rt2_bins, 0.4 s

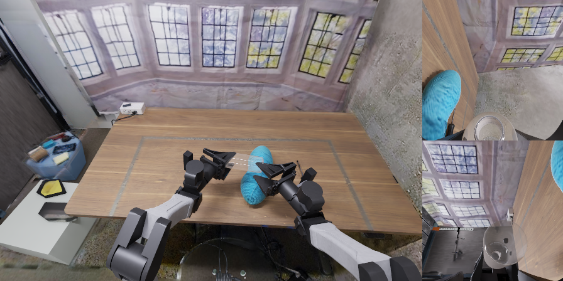R 391 -70 227, 86 52 -1, -1 -1 -100, 74. L 454 15 210, 84 -54 -8, 6 -6 100, 58. Camera -46 61 842, 69 5 -72, 5 -100 -2

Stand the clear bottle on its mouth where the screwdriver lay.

0 128 128 127 129 128 128 0 128 127 128 129 128 128 116
